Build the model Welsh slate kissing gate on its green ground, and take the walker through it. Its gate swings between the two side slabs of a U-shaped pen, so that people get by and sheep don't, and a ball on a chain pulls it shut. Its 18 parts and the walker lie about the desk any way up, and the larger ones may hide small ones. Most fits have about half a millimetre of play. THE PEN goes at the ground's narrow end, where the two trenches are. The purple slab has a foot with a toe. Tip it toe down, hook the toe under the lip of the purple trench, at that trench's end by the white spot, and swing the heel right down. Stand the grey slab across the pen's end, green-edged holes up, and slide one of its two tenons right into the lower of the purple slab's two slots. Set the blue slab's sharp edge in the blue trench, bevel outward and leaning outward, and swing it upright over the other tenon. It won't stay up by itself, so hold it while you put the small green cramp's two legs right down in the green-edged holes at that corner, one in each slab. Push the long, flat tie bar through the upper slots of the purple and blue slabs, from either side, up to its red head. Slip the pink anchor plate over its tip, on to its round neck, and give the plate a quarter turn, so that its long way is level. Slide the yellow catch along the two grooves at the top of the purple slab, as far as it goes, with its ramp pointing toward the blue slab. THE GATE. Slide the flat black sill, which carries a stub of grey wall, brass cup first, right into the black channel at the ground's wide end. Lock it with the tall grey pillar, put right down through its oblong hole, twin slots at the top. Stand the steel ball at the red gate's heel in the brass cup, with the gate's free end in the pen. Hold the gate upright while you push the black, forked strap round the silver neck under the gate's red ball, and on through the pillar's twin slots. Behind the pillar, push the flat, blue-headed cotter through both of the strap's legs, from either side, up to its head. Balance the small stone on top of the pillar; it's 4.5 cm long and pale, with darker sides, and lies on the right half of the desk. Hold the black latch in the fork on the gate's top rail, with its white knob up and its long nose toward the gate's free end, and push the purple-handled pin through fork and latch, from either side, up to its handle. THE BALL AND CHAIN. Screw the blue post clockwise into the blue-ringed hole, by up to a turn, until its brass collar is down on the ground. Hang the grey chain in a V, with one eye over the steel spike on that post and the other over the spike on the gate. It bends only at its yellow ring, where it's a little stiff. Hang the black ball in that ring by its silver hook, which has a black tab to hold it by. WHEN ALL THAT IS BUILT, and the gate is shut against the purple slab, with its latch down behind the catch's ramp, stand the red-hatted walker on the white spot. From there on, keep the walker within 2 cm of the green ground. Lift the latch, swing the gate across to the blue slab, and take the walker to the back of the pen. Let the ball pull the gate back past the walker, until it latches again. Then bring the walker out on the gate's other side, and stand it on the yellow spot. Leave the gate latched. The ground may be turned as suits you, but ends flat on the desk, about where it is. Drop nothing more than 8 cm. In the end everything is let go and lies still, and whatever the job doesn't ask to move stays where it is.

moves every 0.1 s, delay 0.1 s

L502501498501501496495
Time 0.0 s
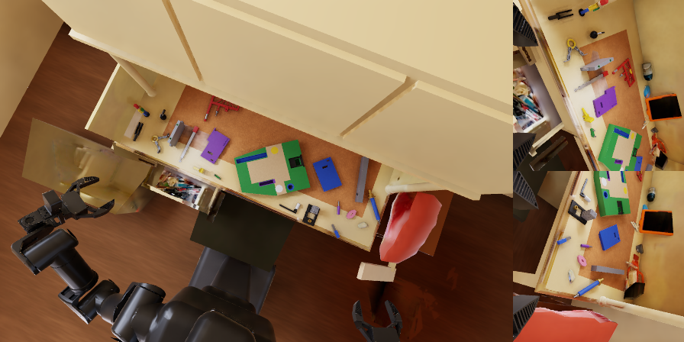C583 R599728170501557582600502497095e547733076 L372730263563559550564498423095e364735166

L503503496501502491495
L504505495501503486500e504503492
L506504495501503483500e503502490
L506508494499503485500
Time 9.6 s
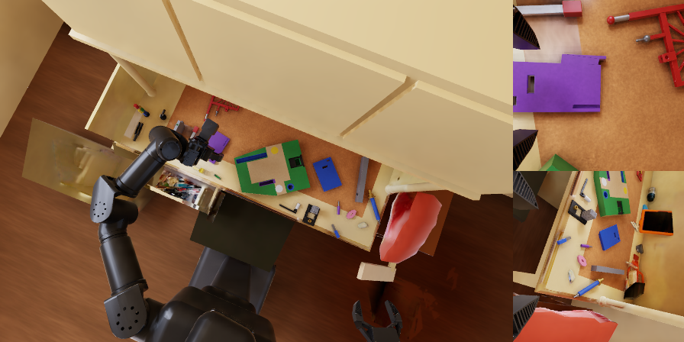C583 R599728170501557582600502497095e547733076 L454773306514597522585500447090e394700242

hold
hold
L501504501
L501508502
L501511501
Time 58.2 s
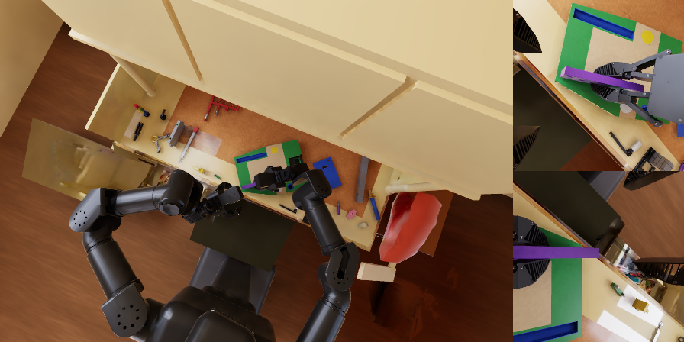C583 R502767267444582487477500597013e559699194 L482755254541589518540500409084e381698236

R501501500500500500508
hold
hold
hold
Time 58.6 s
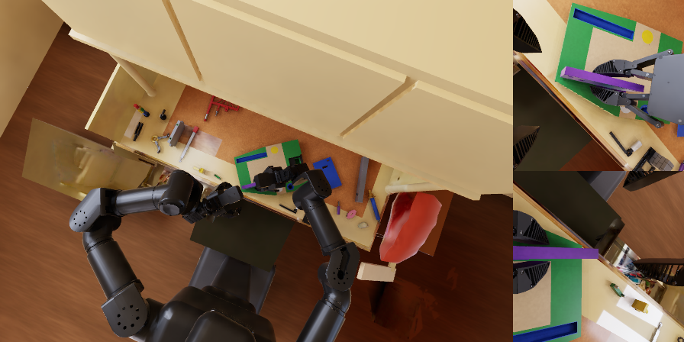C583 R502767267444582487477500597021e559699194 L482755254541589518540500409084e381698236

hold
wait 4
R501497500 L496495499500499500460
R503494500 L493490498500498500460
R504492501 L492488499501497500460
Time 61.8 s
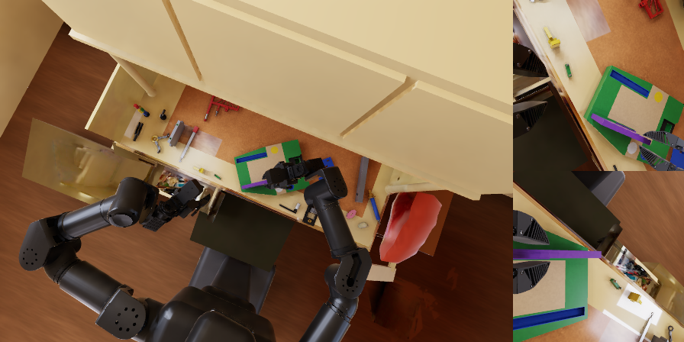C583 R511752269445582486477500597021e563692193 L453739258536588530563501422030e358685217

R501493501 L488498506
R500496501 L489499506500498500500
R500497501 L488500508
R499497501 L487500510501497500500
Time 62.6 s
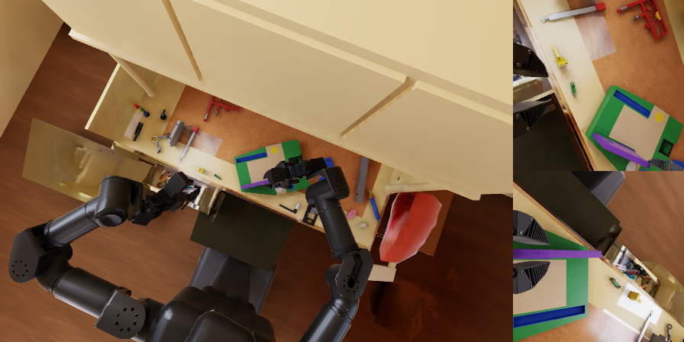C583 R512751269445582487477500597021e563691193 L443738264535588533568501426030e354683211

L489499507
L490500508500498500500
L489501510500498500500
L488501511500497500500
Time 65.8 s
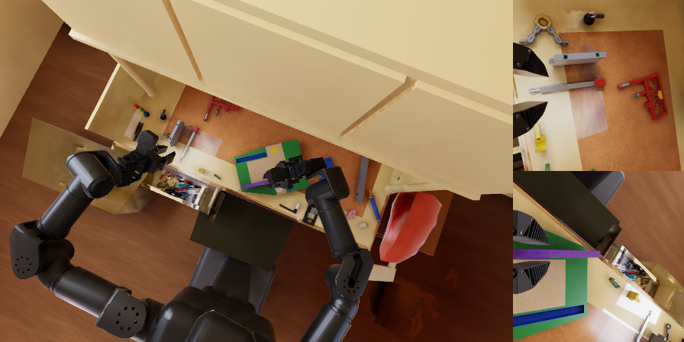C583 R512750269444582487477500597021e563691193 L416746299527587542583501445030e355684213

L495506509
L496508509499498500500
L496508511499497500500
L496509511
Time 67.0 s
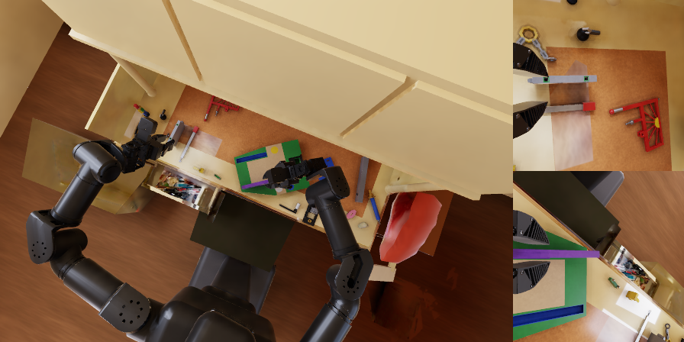C583 R511750269444582487477500597021e563690193 L412754313522587544589501454030e361690220

L498510507
L498510506499498500500
L499508505
L499507504500498500500
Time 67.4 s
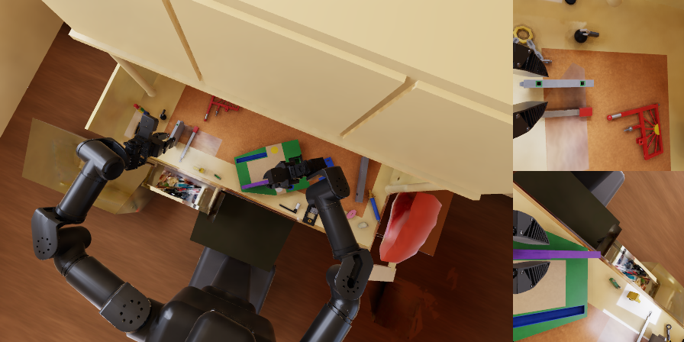C583 R512750269445582486477500597021e563690193 L412757316521587545590501456030e362692221

L499507504
L499507503
L499506503
L499505503500499500500
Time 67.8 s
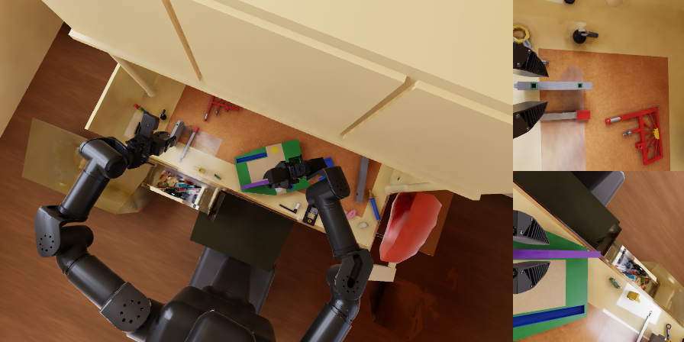C583 R512750269444582487477500597021e563690193 L412759318521587545590501457030e363693222

L500505502
L500506501
L499506501
L499505501
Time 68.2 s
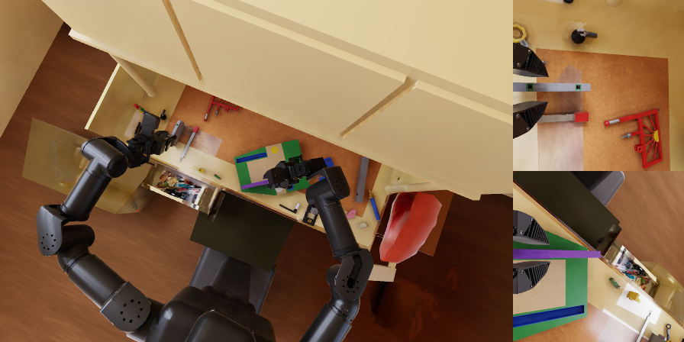C583 R512750269444582487477500597021e563690193 L412761319520587546591501458030e364693223

L500504501
L500504501
L499504501
L499504501
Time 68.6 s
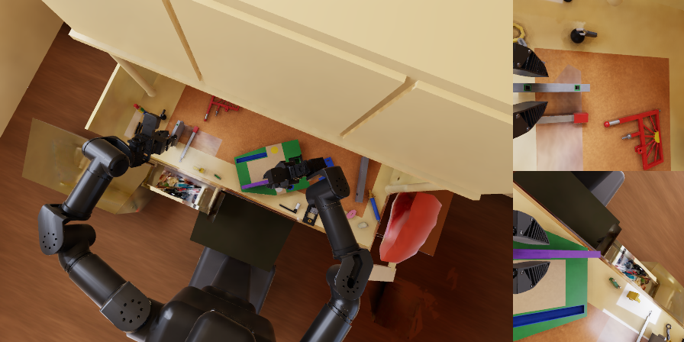C583 R512750269444582487477500597021e563690193 L412762319520587546591501458030e364694223

L500504501
L500505500
L499505500
L499504500
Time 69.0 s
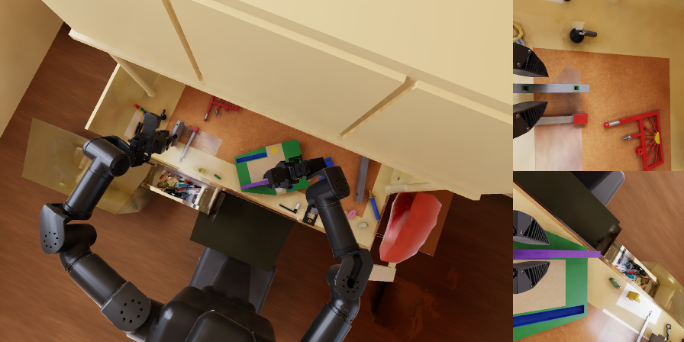C583 R512750269444582487477500597021e563690193 L412763320521587546591501458030e365694224

L500504501
L500504501
L500504501499499500500
L499503500
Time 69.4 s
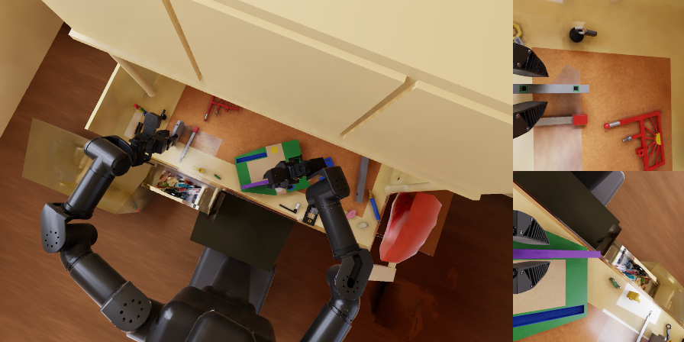C583 R512750269444582487477500597021e563690193 L412764320520587546591501458030e365695224

hold
hold
hold
L500505501
L500509503
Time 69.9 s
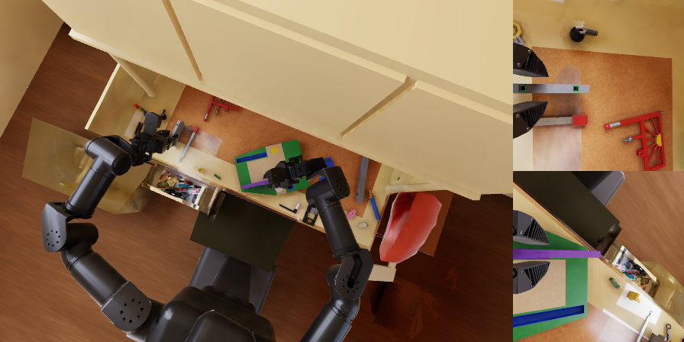C583 R512750269444582487477500597021e563690193 L412764321520587545591501459030e366695224

L502511503
L501510503
L501509503
L501508502
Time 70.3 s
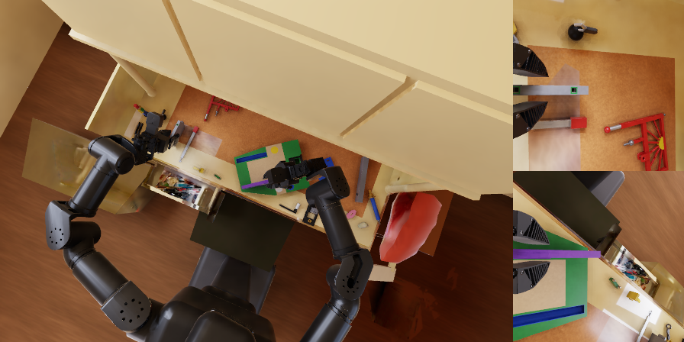C583 R512750269444582487477500597021e563690193 L412768322520587545591501459030e367696225

L501507501
L501507502
L501507502
L501506501
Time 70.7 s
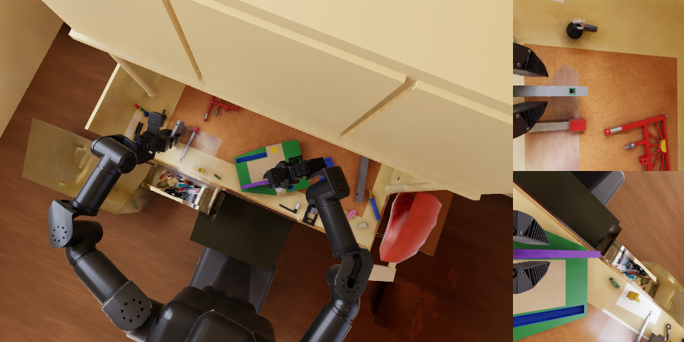C583 R512750269444582487477500597021e563690193 L413770323520587545591501459030e368697226

L501506501
L501505501
L501505501
L500505501
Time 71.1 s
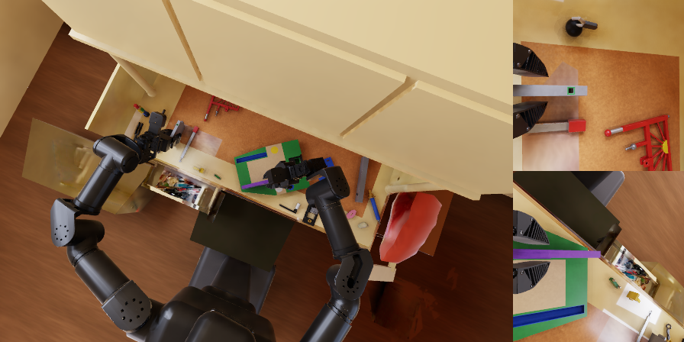C583 R512750269444582487477500597021e563690193 L413772324520587545591501459030e368698226

L501505501
L501504501
L501504501
L500504501
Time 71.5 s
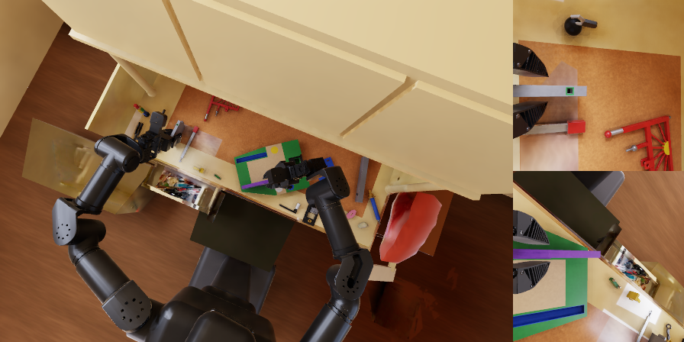C583 R512750269444582487477500597021e563690193 L413773324520587545591501459030e369699227

L501504501
L501504501
L501504501
L500504501
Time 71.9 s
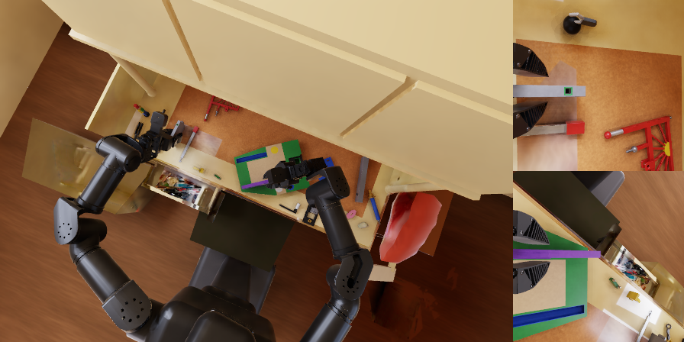C583 R512750269444582487477500597021e563690193 L414774325520587545591501459030e370699227

L501504501
L501503500501500500470
L500502500501500500470
L499501499500500500480
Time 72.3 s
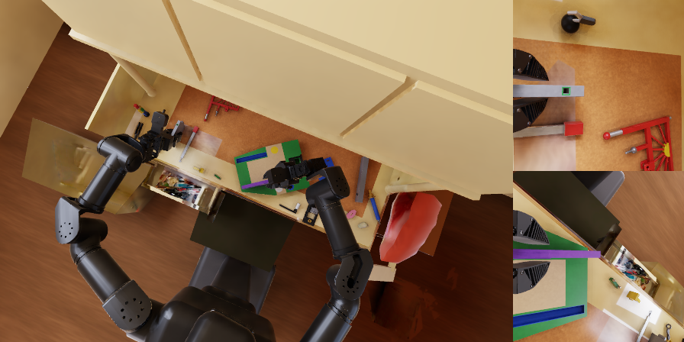C583 R512750269444582487477500597021e563690193 L414775325520586546591501459016e370700227

L499501499500500500489
L499501499500500500489
L499501500500500500488
hold
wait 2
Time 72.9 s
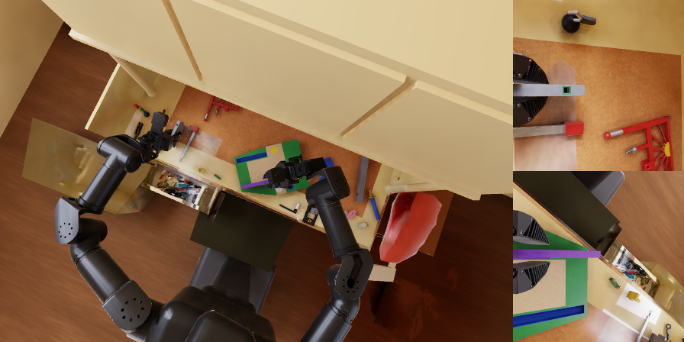C583 R512750269444582487477500597021e563690193 L414775325520586546591501459012e370700227

hold
L500494500
L500488500
L500489500
L502485503
L502483502
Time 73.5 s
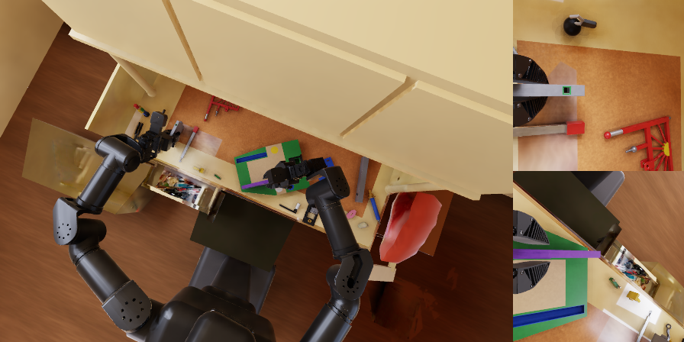C583 R512750269444582487477500597021e563690193 L413773324520587545591501459012e369699227

L502480503
L502484503
L502484502
L502482502
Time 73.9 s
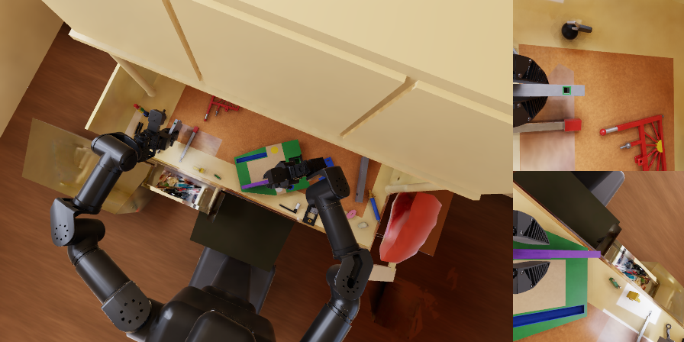C583 R512750269444582487477500597021e563690193 L413768324520587545591501459012e369697227

L502486503
L502492503
L501496501
L501496501
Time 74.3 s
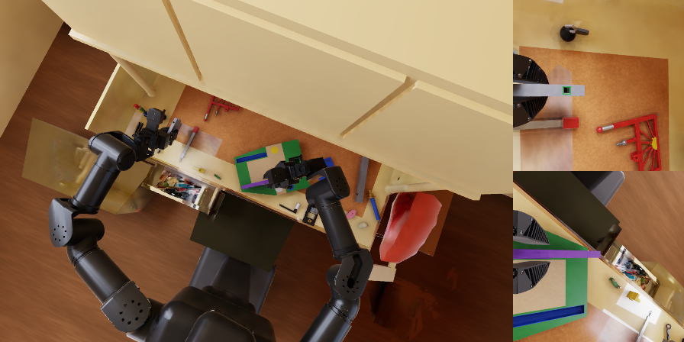C583 R512750269444582487477500597021e563690193 L414765325520587546591501459012e369696227

L501496501
L502496502
L501496502
L501498501
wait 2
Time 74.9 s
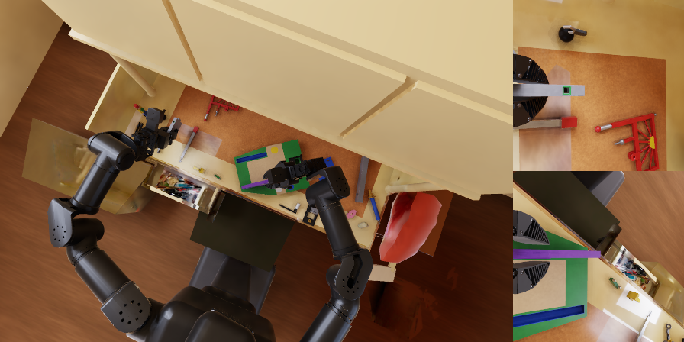C583 R512750269444582487477500597021e563690193 L414764325520586546591501459012e369696227

R501502495500500500540 L504497498499498500490
R503504490500500500540 L508495496499496500490
R506506486500500500539 L510493497500496499490
R505506486500500500522 L509494496500496500490
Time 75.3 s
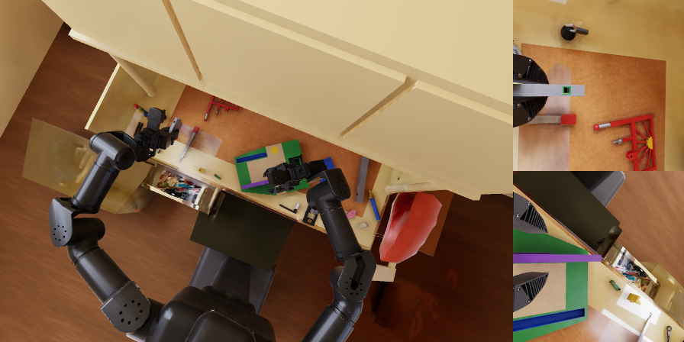C583 R512751266444582487477500597054e566690191 L416763324518587546593500462012e370696228

R503505489499500499511 L507497496
R502503493501500499500 L510499495500498500490
R502502496504501499500 L511499494500497500490
R503502496504502499500 L514499493500497500490
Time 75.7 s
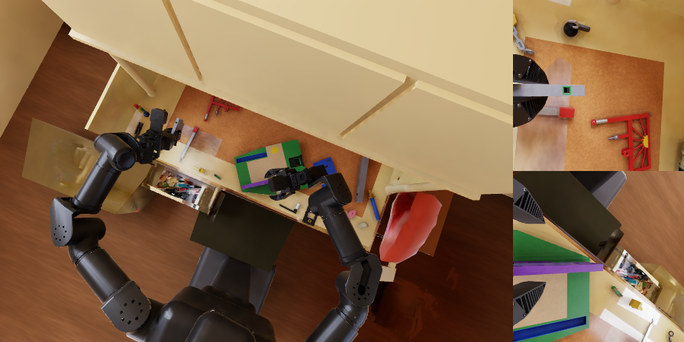C583 R513753263445583489477498597069e571689188 L419761322516587547594501467012e370697228

R502502495504501499500 L514499493500497500490
R502502496504501498500 L514499493500497499490
R502502496504501498500 L513499493500497500490
R501502495504501499500 L513499493500497500490
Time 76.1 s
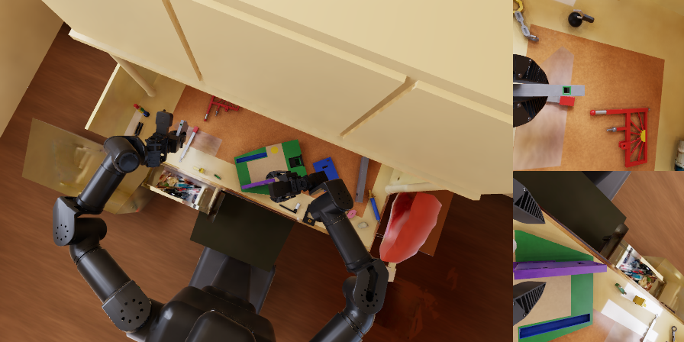C583 R514754262446584495480492598069e575688184 L424760320514587548596501472012e370698228

R502502495504501499500 L513499494
R502502496504501499500 L512500494500498500490
R501501497504501499500 L513500494500497500490
R502501497504502498500 L515501492
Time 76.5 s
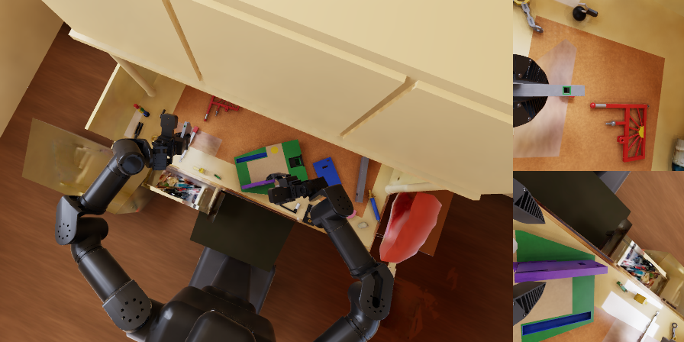C583 R514754261447585502481486597069e579688181 L429759318512586549597501476012e371699228

R502501496504502498500 L514501493499498500490
R501501496504501499500e508504490 L513501493499497500490e505509502
R502502496504501499500e508505490 L514501493
R500502496504502500500 L514501492500498500490
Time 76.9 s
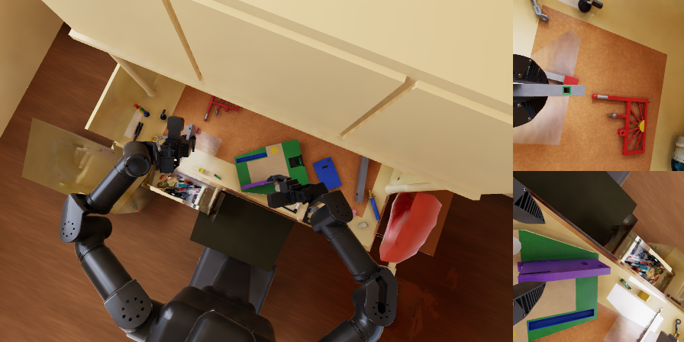C583 R515754260449586508483481597069e582688178 L434758315510587549598501479012e372701229

R500502496504501499500 L513500493500497500490
R501502496504501499500 L514501493
R501502497504501499500 L514501493500498500490
R502502496504502499500 L514502492
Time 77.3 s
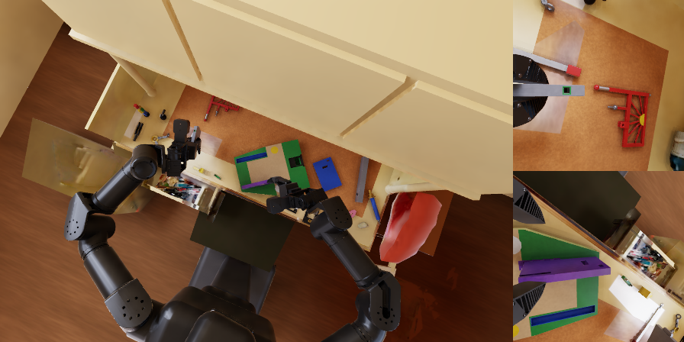C583 R515755260450585515485475596069e584688174 L439758313508587549599501483012e374703230

R501502496504502499500 L515503492499498500490
R502502496504501498500 L514503493
R501502496504501498500 L514502492500498500490
R501502496505501499500 L513502492
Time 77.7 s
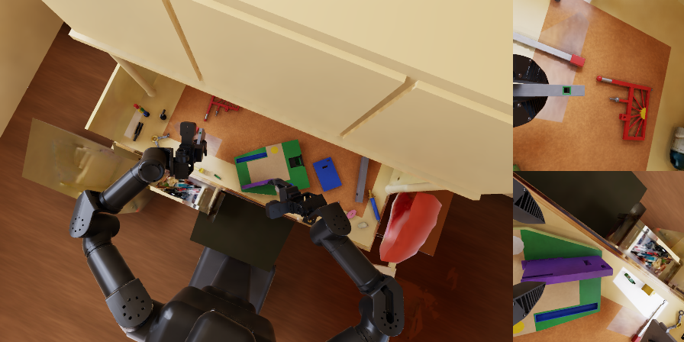C583 R515755259452585522487469594069e587688171 L445758311506587550599501486012e377705231

R501502496504501499500 L514503492499499500490
R502502496504502499500 L513503493499498500490
R501502496504502499500 L514502493
R501503495504501499500 L514502492500498500490
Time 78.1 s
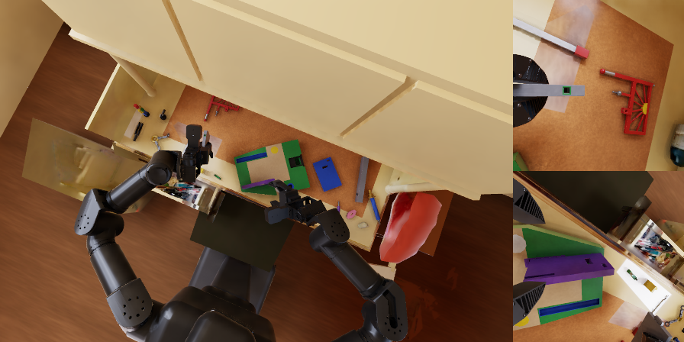C583 R516755258454584529489462592069e589688168 L450758308505587550599501489012e379708232

R500503496504501499500 L514503492
R501503496504502499500 L514504492499498500490
R501503496504502499500 L514503493e506498505
R501503495504501498500 L515503492499498500490e506496505
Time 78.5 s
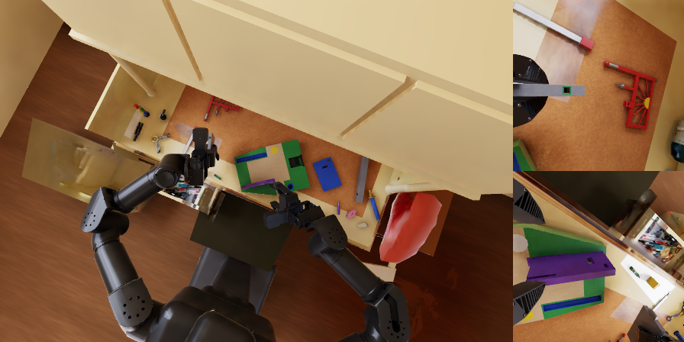C583 R516756258456582536491456589069e590688165 L456758306503587550600501492012e382710233

R501503495503501498500 L513500494
R501503496503501499500e503507492 L513501494500498500490
R501502497504502499500e504508492 L513502494
R500502496504502500500 L514503493500498500490
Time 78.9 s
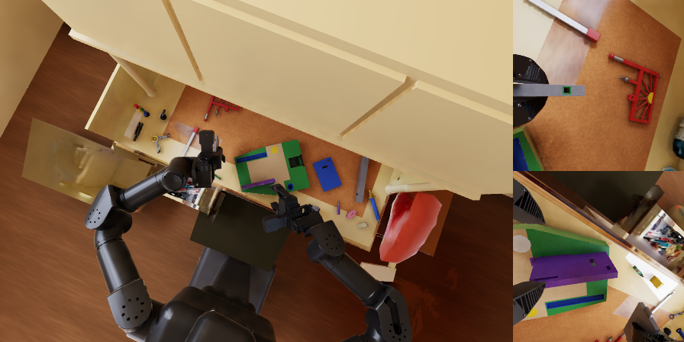C583 R517756257459581541491452587069e591689163 L461758303502587550600500495012e385709235

R500501496505501499500 L514504493500497500490e507496505
R502502497504502499500 L514504492e507494506
R500503496504501499500 L513502493500499501490
R501503496504501499500 L514502494500498500490
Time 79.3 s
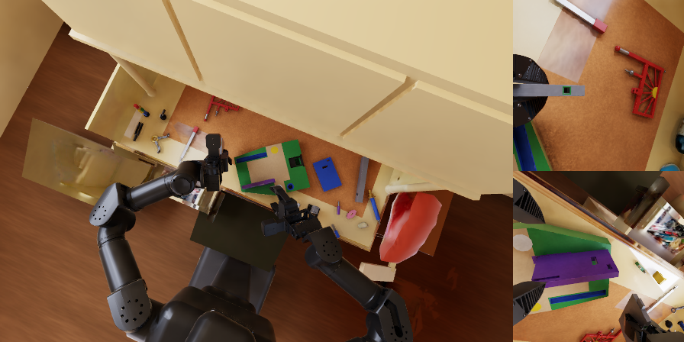C583 R517756256461578548493445583069e593691160 L466760301500587550600500499012e388709237

R501503495503502499500 L514502494500498500490
R501502496504502499500 L512503494500497500490e509495506
R500502496504501499500 L513504493e509493506
R500503496504501499500 L513502494500498501490
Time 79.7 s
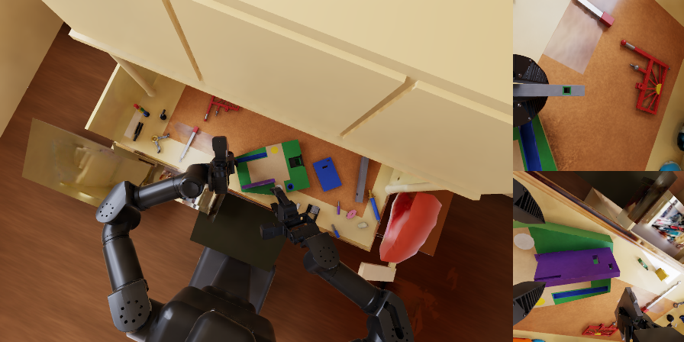C583 R517756256463576554494440580069e593691158 L472761299499587549600500503012e393710238

R500503497504502499500 L514503493500497501490
R501503496504502499500 L514504493500497500490
R501502496504501499500 L513504493e510493506
R501503496504501499500 L512503494500498500490e511489507
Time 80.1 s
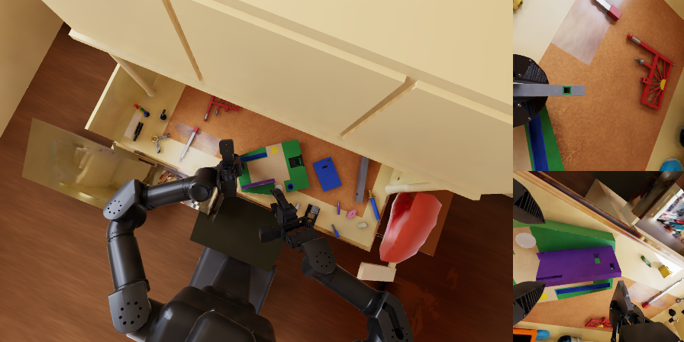C583 R518757255465572560495435576069e594693157 L477762296497587549600500507012e398709240

R500503496504502499500 L512501495500497500490
R500503496503502499500 L512503493500497501490
R500502496504501499500 L511505493500496501490
R501502497504501499500 L510505494500497501490
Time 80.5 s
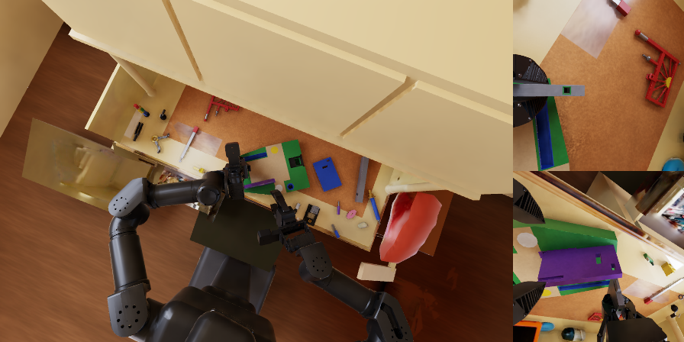C583 R518757255468569565495430572069e594694156 L482763293494587549599500512012e402706242

R501503496503502499500 L509504494500497500490
R501502497504502499500 L508503495500497500490
R500502496503501499500 L507503495500497501490e511489505
R500503496502501499500 L506503495e511488505
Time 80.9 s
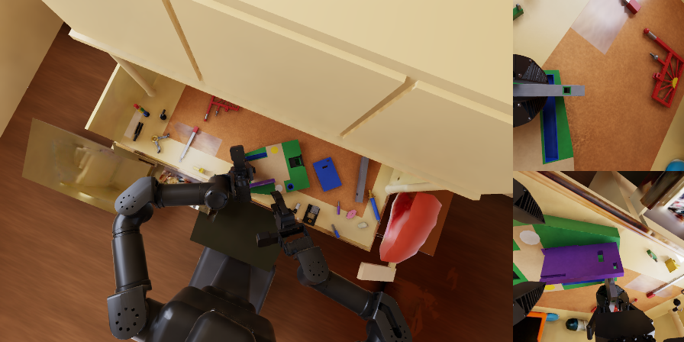C583 R518757254470565570496426567069e594695155 L486764291492587548599500516012e407703244

R500501498503501500500 L506502497501498500490
R500502497502501500500 L505502497
R501502497502501499500 L505502496500498501490
R500501498 L502503497e508486504
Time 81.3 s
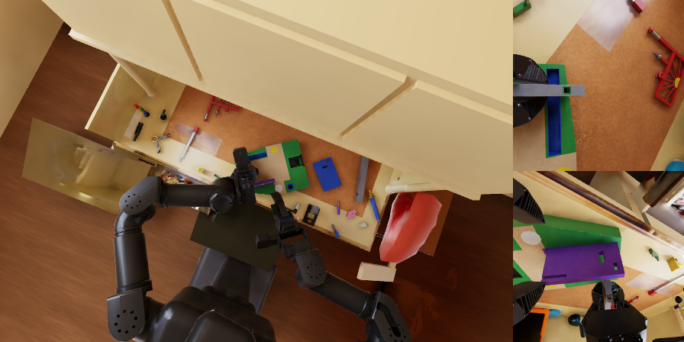C583 R518757254472563573496424564069e594696154 L488765290491587548598500519012e410701245

R499502497501500500500 L502502498e506483504
R500501498503501499500 L501499499
R501502498503502499500e499509496 L502501496
R499501498503501500500e499509496 L502502495
